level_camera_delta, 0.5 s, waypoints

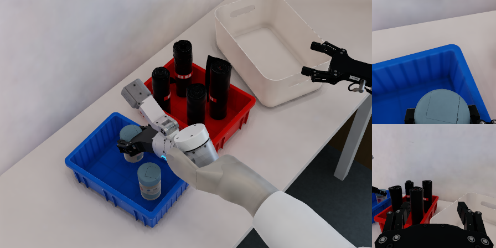R 270 847 869, -93 -3 37, 37 -1 93, 72. L -119 953 737, -53 61 59, 74 1 67, 49. Camera 1048, 0 78 63, 100 0 0

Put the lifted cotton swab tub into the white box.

R497502477499499499500 L533448488501504496456
